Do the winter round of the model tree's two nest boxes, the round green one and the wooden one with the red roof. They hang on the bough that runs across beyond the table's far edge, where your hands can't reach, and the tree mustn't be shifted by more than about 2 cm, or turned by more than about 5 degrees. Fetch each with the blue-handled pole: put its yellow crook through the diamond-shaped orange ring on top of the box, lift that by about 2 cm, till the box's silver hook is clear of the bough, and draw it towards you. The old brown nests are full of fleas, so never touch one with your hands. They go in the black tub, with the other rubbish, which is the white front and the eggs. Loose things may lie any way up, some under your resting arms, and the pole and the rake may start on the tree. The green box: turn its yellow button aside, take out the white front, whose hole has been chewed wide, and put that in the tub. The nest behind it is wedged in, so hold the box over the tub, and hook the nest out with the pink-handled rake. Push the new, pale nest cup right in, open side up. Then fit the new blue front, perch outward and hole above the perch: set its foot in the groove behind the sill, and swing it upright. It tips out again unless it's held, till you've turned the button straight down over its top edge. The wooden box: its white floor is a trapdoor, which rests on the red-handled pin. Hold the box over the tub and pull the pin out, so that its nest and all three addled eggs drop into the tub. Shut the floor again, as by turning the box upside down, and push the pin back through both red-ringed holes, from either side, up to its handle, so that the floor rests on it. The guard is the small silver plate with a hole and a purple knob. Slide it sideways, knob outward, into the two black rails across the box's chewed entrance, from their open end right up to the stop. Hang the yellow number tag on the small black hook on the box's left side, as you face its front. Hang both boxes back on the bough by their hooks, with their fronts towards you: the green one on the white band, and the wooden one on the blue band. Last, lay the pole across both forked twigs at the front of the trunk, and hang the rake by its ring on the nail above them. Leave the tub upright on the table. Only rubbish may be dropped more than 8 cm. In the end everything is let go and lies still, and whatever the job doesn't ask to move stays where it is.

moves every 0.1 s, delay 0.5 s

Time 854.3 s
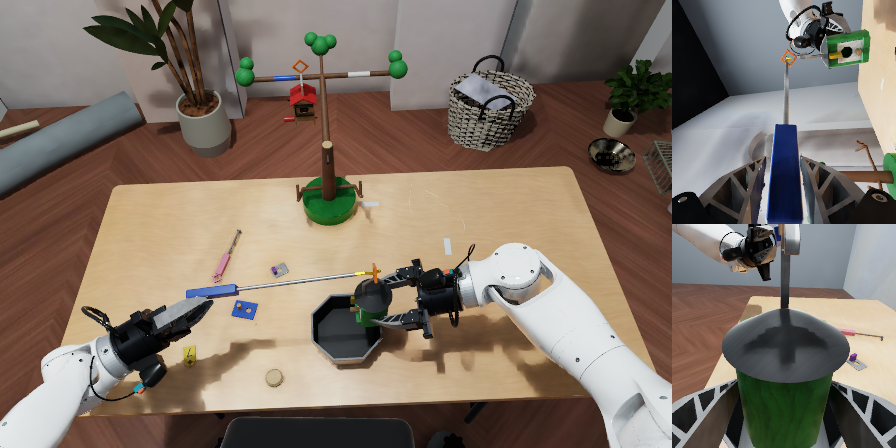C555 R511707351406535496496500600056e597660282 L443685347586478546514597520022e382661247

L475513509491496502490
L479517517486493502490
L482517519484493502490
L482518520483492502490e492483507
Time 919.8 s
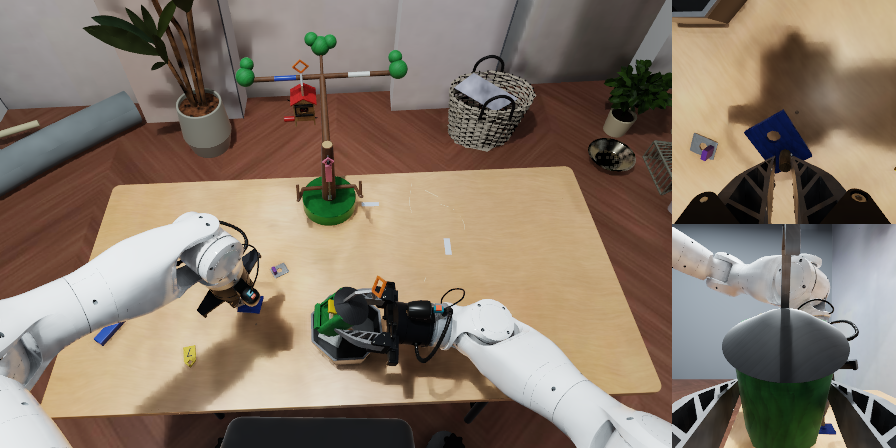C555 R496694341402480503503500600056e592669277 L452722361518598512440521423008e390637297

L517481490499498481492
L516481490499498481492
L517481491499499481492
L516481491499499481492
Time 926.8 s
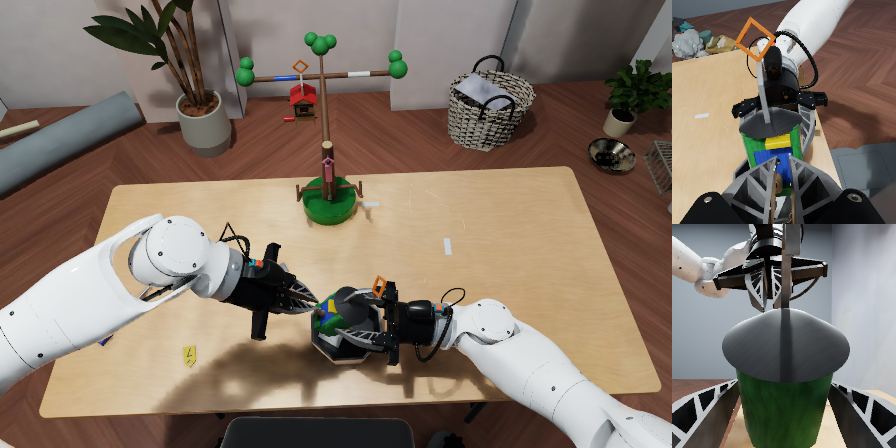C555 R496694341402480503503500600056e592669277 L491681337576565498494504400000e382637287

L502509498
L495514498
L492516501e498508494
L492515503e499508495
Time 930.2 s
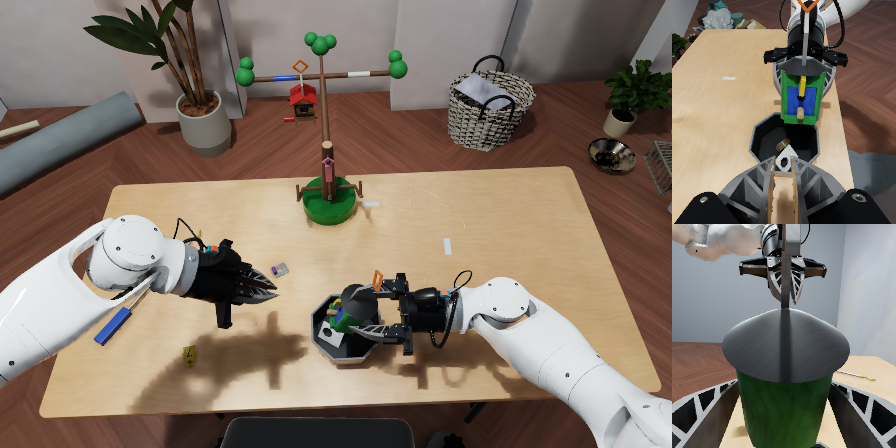C555 R503701345400505499499499600056e596663280 L469690349576564512513502401009e377636276

R513511509501498488490 L467519507500491499500
R509507505500499493490 L466518506500491499506
R503503502 L466518505500491499505
R500502499 L466519505500490500500
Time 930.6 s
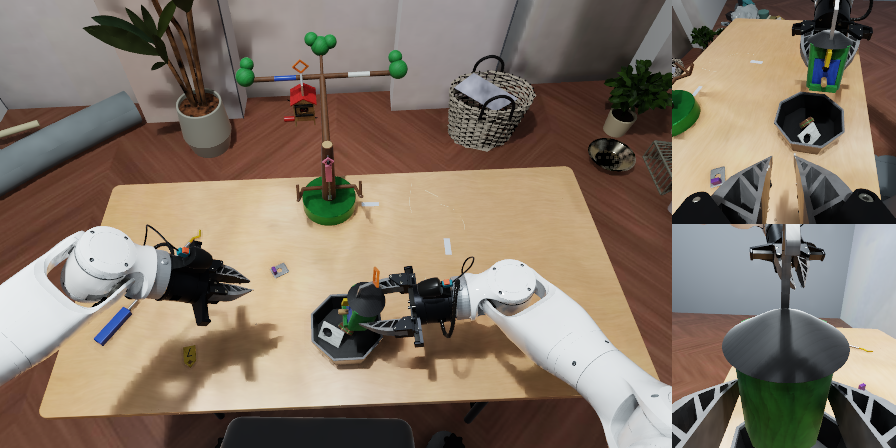C555 R508705348403523496495499600056e597660283 L456696354574564523527504404015e375634271

L466519503500490499506
L466519501501491498506
L465520501501491499500
L466519500500491499505
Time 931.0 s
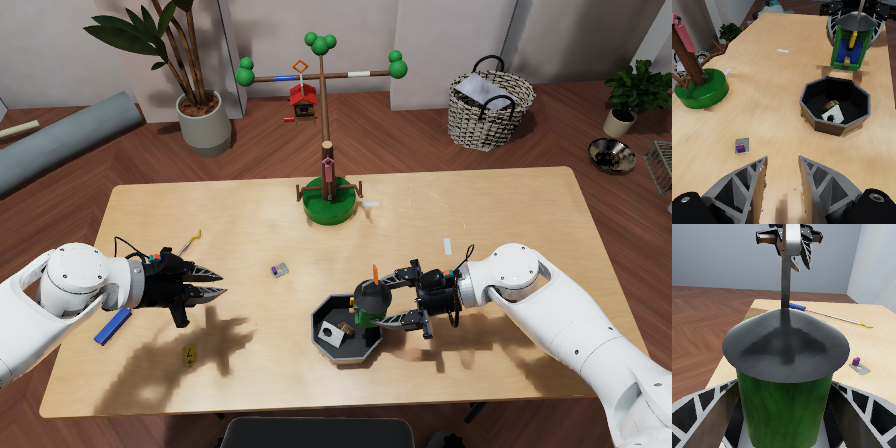C555 R511708351406533494494499600056e597657285 L443702358572562533539504408022e374633267

L466519498500491498505
L465519498500491498500
L465520496500491499505
L465519495501491499505
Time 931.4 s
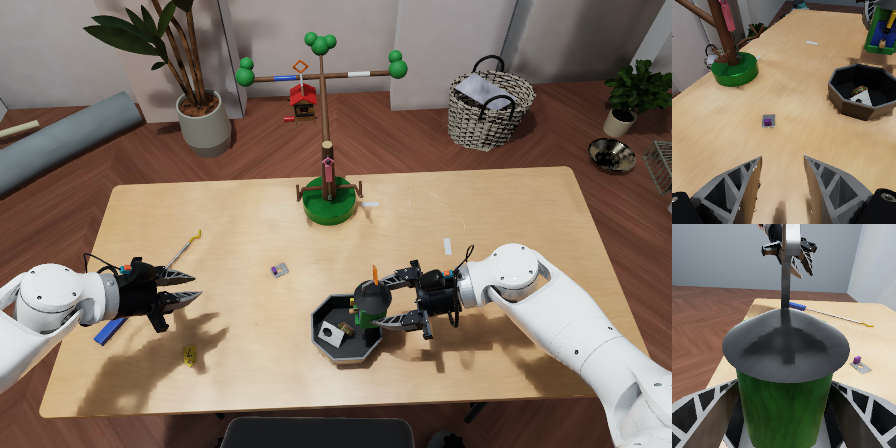C555 R511708351406533494494500600056e597657285 L428709361567559545552505415029e373632263

L465519494501491498500
L465519492501491498500
L466520490500491498500
L466520490500491498500
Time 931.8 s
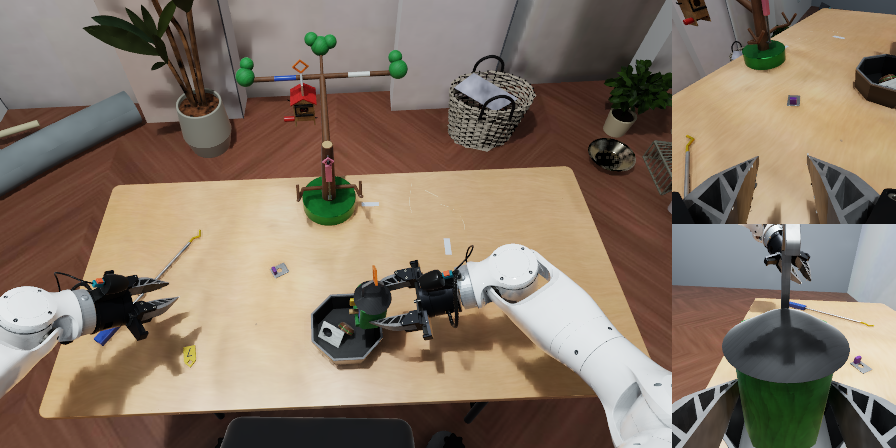C555 R511708351406533494494500600056e597657285 L416714361564556553562505421035e373632262

L467519489501492498500
L469519487501492497500
L471519487500493497500
L482514490500496499500
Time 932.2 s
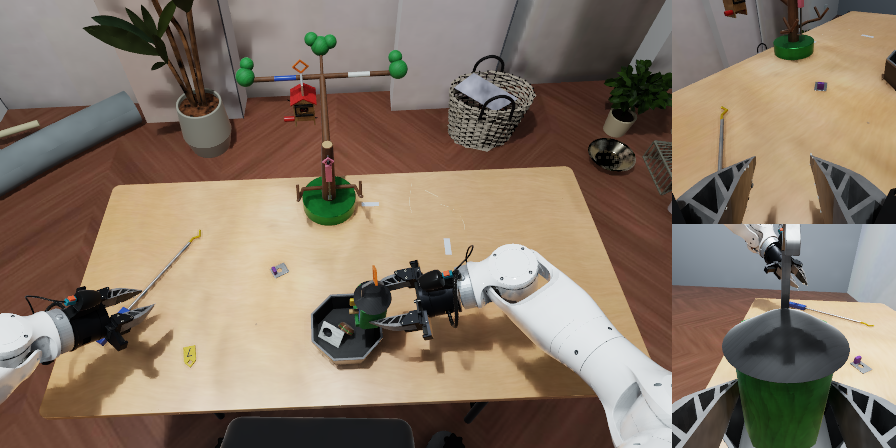C555 R511708351406533494494500600056e597657285 L400721359557551564573504432037e373633261

L486511492500496499500
L486510493500496498500
L486512492500497499500
L489510493500497500500
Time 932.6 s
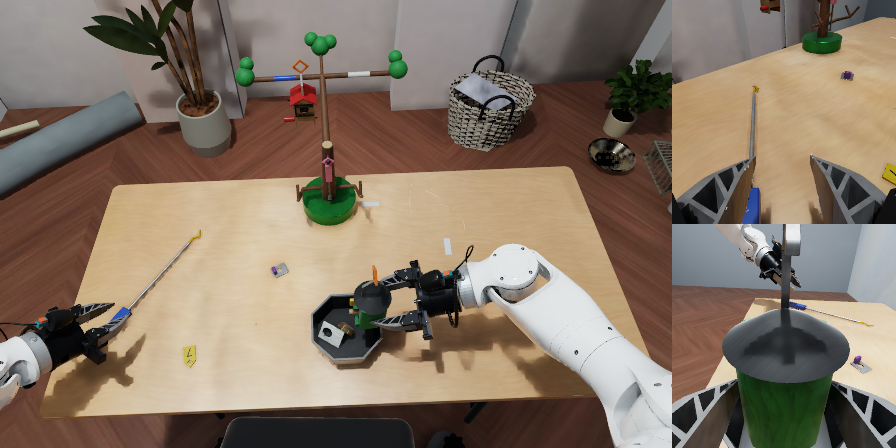C555 R511708351406533494494500600056e597657285 L388726356552547571580502440037e373634261

L492508494e501507497
L494507495500499499500e501507497
L494506496500498499500
L495507496
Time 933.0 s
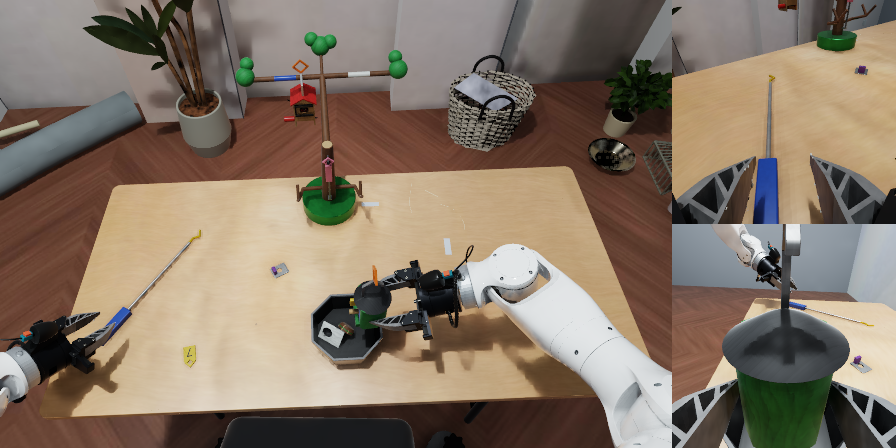C555 R511708351406533494494500600056e597657285 L382729354549545575583502445037e373637261

L494505497500498499500
L495505497
L498504497
L500503498
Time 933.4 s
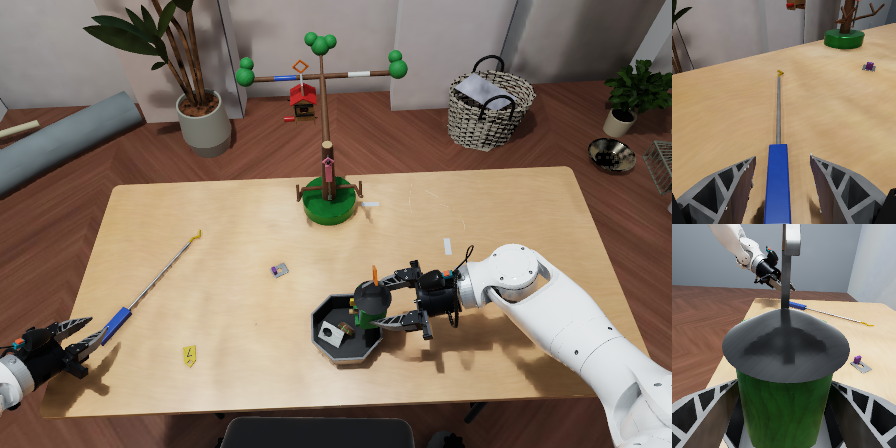C555 R511708351406533494494500600056e597657285 L379731353547545576585501447037e374639261

L501503498
L501503498
L502503498
L502503498
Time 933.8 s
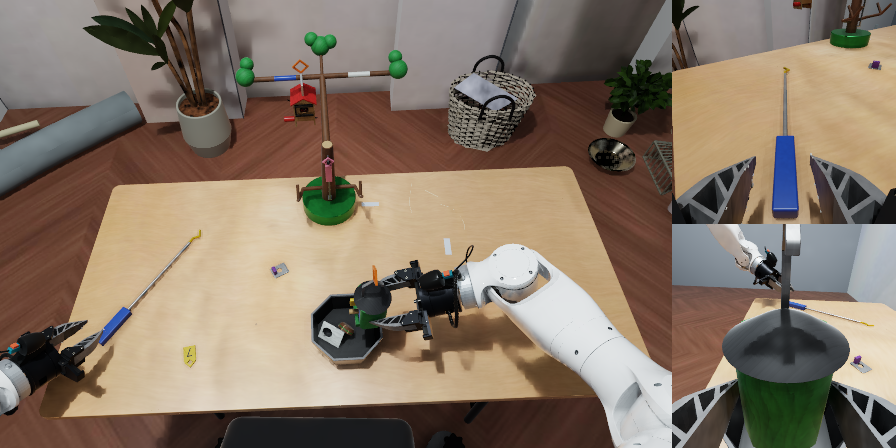C555 R511708351406533494494500600056e597657285 L377731352546544577585501448037e374639261

L501502499
hold
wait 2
L502507504
L504512508501500500500
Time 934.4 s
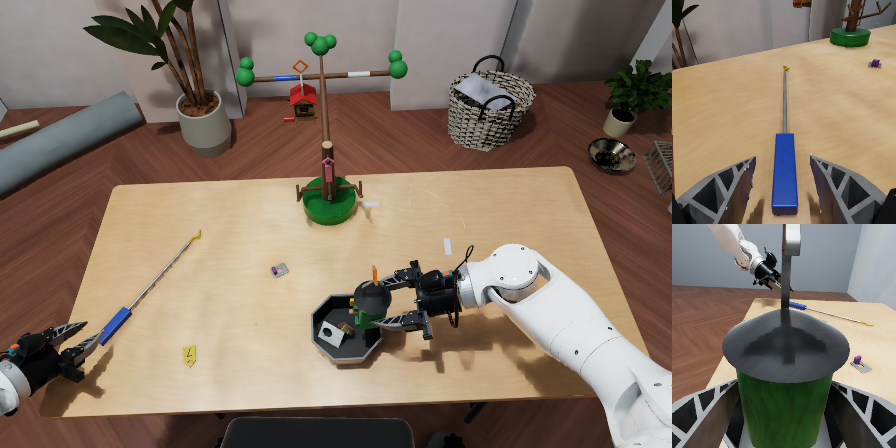C555 R511708351406533494494500600056e597657285 L377732352546545577585501448037e374640262

L505512509
L502509507
L501506506
L502505506
L502505506
L501505505
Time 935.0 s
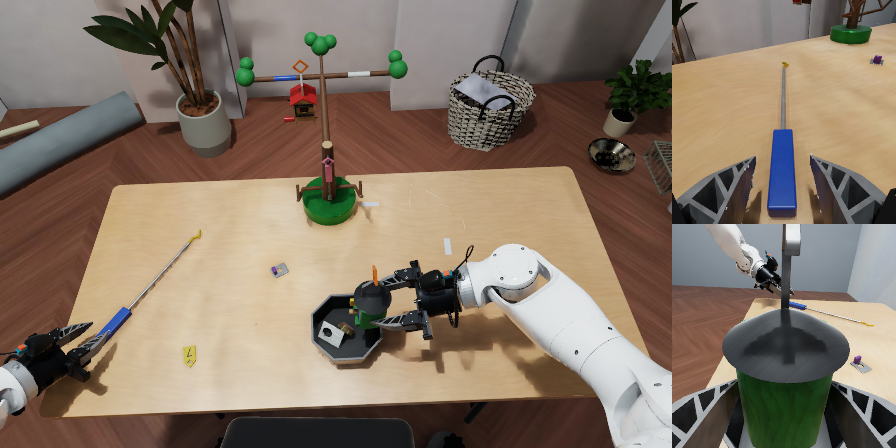C555 R511708351406533494494500600056e597657285 L379737354546544577585500448037e375644263

L500502504
L500501504
L501502505
L501501504501500500463
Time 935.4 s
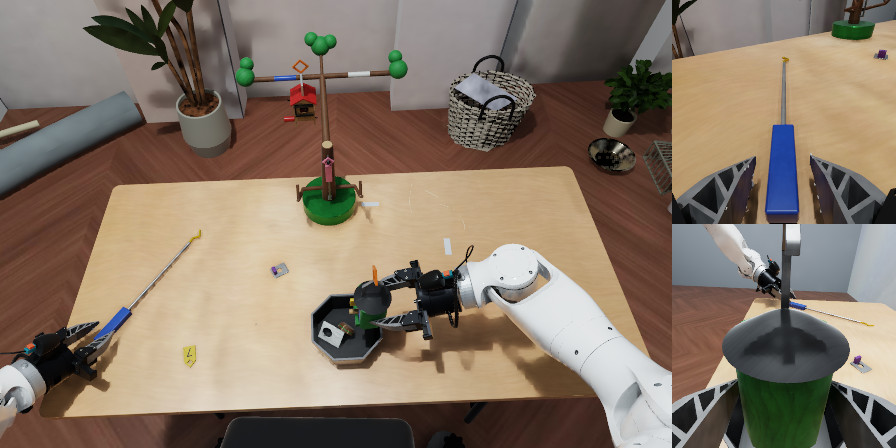C555 R511708351406533494494500600056e597657285 L379740356546544577585501448037e377647265

L500499503501500500463
L500498502501500500478
L500498502500500500479
L500498502500500500479
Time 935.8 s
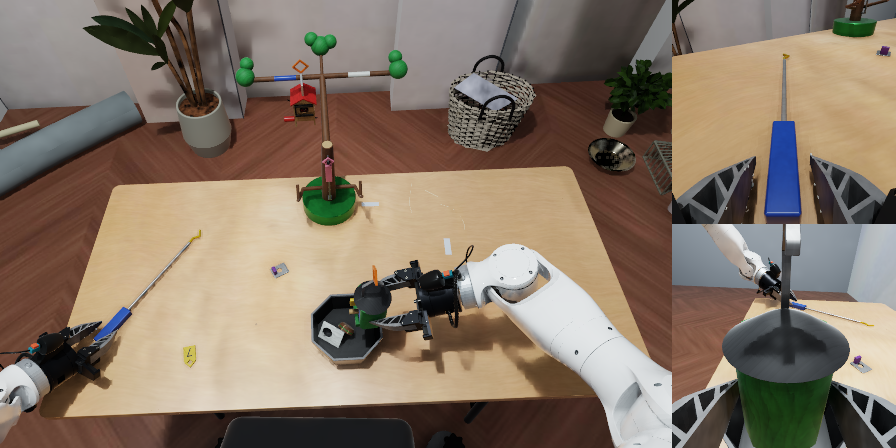C555 R511708351406533494494500600056e597657285 L380741356546544577585501448037e377649266

L500498501501500500479
L499498501
hold
hold
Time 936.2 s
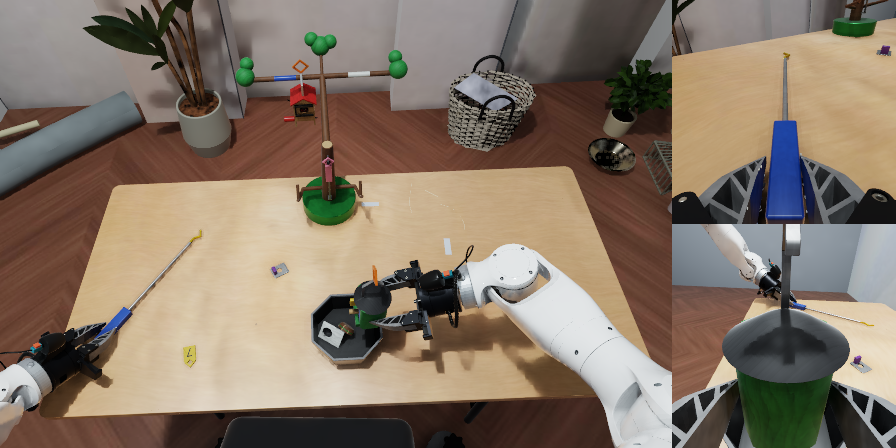C555 R511708351406533494494500600056e597657285 L380741357546544577585501448022e378650266

hold
hold
L500485500
L500471500
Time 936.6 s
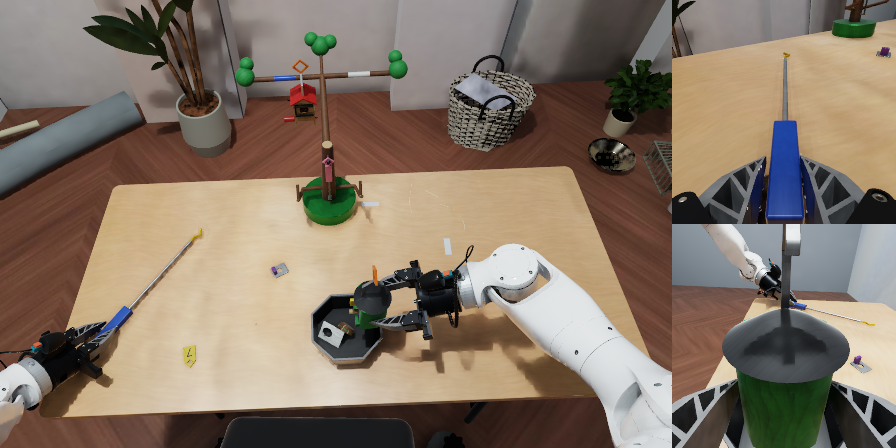C555 R511708351406533494494500600056e597657285 L380740357547544577585501448022e377647265

L502471502502502505490
L508481502503504510490
L512490502505506513490
L512495502506507515490
L514497502506507515490
L514495502507508515490
L515494502508509515490
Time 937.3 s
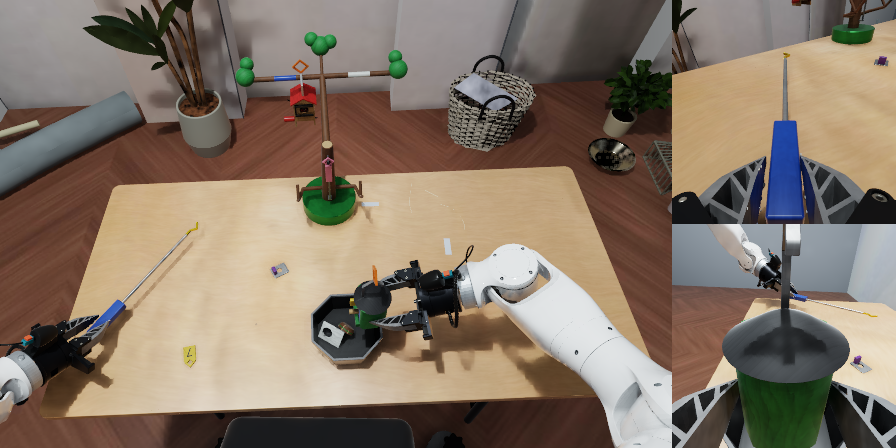C555 R511708351406533494494500600056e597657285 L380731357545546577584509446022e374640263

L516493502508509514490
L518493502508509513490
L519492502509510513490
L520490501510511512490
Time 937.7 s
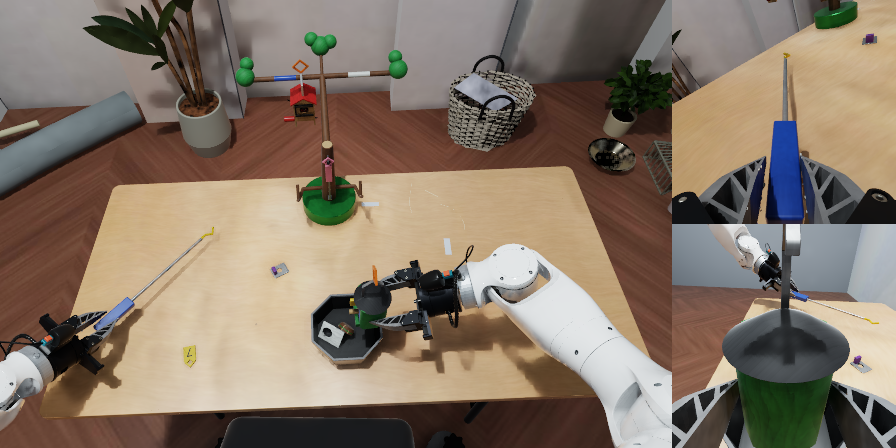C555 R511708351406533494494500600056e597657285 L386730358542548577570536439022e373636261

L520488501510511511490
L521487501511511510490
L522486501512511508490
L523484500513511507490
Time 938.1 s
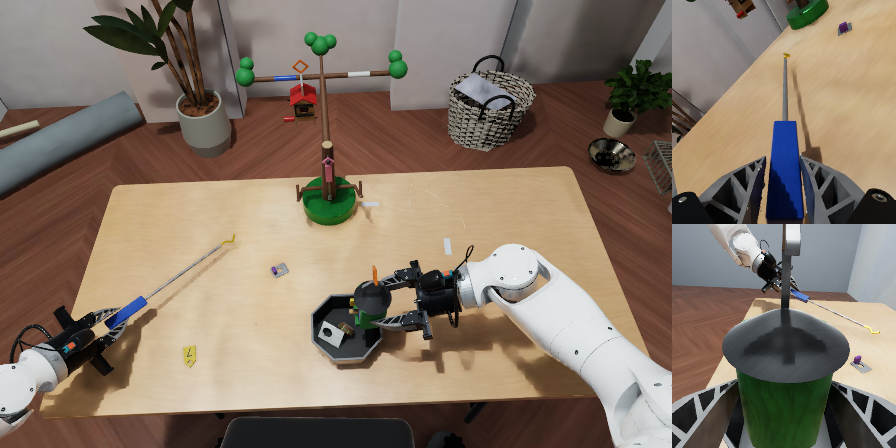C555 R511708351406533494494500600056e597657285 L392728359543547577554555436022e373634260

L524483499513512506490
L525483498513512505490
L524482498514512504490
L525482497515512503490
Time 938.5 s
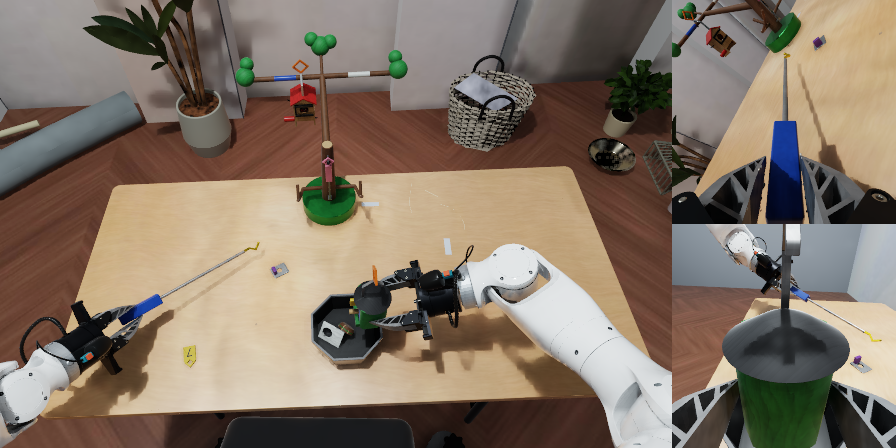C555 R511708351406533494494500600056e597657285 L402722359550539577532574441022e373633259

L524482496515511503490
L523482495515510502490
L523480494515510501490
L522480492516510501490
